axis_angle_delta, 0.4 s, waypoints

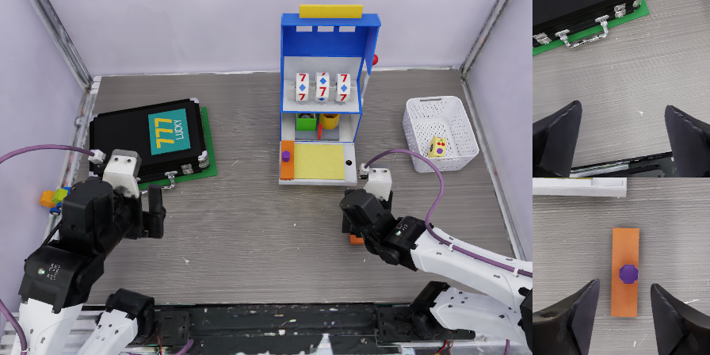R 232 -187 78, 76 -3 -65, -4 -100 0, 47. L 182 266 251, 81 -13 -57, -16 -99 0, 77. Camera -168 15 970, 49 1 -87, -1 -100 -2

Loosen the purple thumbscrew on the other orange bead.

right position: 0.0 0.0 0.8; rotation: -0.42 0.15 -0.89 0.2; gripper: 4.7
left position: 0.0 0.0 0.0; gripper: 7.8
